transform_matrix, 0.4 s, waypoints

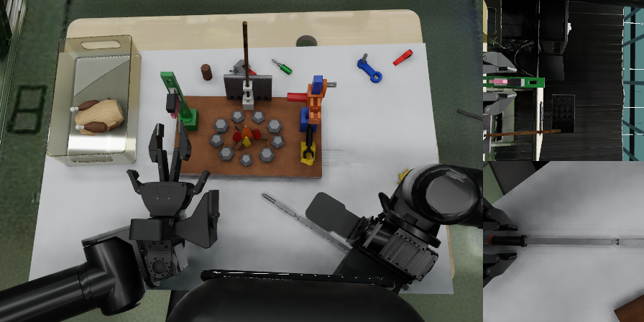R 190 -167 19, 0 -2 -100, 83 -55 1, 28. L 384 168 174, 97 -1 24, -1 -100 0, 26. Camera 137 8 821, 29 6 -96, 1 -100 -6
right matrix: 0.554 0.832 -0.001 0.190 0.832 -0.554 -0.018 -0.167 -0.016 0.009 -1.000 0.019; gripper: 0.028
left matrix: -0.238 -0.009 0.971 0.384 0.006 -1.000 -0.007 0.168 0.971 0.004 0.238 0.174; gripper: 0.026

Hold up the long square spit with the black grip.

right matrix: 0.555 0.832 -0.008 0.189 0.831 -0.555 -0.018 -0.167 -0.019 0.004 -1.000 0.017; gripper: 0.025
left matrix: -0.237 -0.008 0.971 0.384 0.005 -1.000 -0.007 0.168 0.971 0.003 0.237 0.174; gripper: 0.027
